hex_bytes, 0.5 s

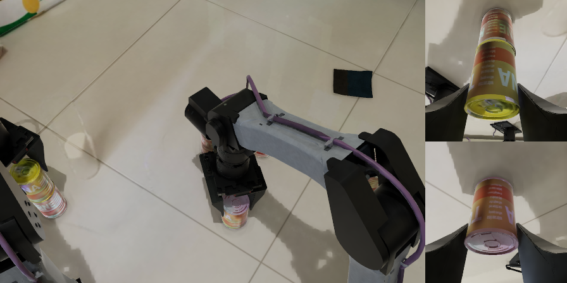R 44 743 328, 0 100 0, 97 0 23, 53. L -333 667 350, 1 100 -2, 49 1 87, 53. Camera 806, 0 84 54, 100 0 0

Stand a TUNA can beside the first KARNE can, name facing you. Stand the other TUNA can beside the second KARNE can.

80E80A5C8814813A5BDAF72397E6307FD806798DD8
